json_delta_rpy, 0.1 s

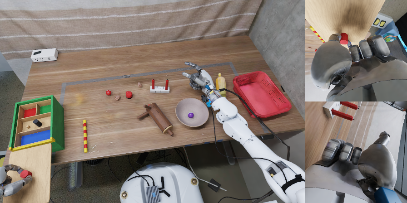R 651 -177 164, 42 91 6, -86 37 35, 95, tips -63 -111 233, -62 -224 231, -20 -142 134, 1 -143 131, 21 -149 124. L 288 515 140, 20 -16 -97, 63 77 0, 24, tips -64 148 218, -64 182 219, -32 149 122, -11 150 120, 9 156 113. Camera 68 86 850, 53 -10 -84, -18 -98 0

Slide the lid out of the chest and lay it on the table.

{"left": {"position": {"x": -2.7, "y": -0.2, "z": -0.3}, "grip": 0.00}}
